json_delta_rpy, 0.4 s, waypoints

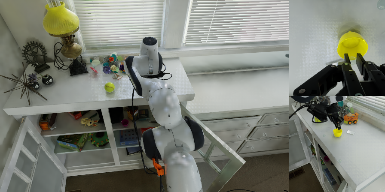R 800 -173 63, 35 -7 -93, 21 98 0, 18. Camera -16 192 793, 64 -29 -71, -41 -91 1

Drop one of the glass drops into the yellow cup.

{"arm": {"position": {"x": 1.6, "y": -1.8, "z": -1.6}, "rotation": {"roll": -0.1, "pitch": 0.2, "yaw": -0.5}, "grip": 0.00}}
